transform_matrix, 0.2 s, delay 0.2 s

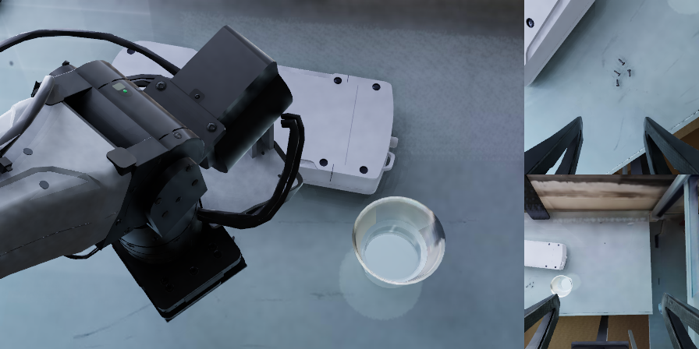R 283 -275 308, 48 0 -88, 0 -100 0, 98. L 233 65 58, 14 -2 -99, -76 -64 -10, 60. Camera 1 -1 719, 41 0 -91, 7 -100 3
right matrix: 0.877 0.000 0.480 0.283 -0.001 -1.000 0.002 -0.275 0.480 -0.003 -0.877 0.308; gripper: 0.098
left matrix: 0.631 -0.763 0.142 0.233 -0.769 -0.639 -0.017 0.065 0.103 -0.098 -0.990 0.058; gripper: 0.060

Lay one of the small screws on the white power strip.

left matrix: 0.578 -0.815 0.034 0.236 -0.816 -0.578 -0.015 0.056 0.032 -0.019 -0.999 0.049; gripper: 0.050
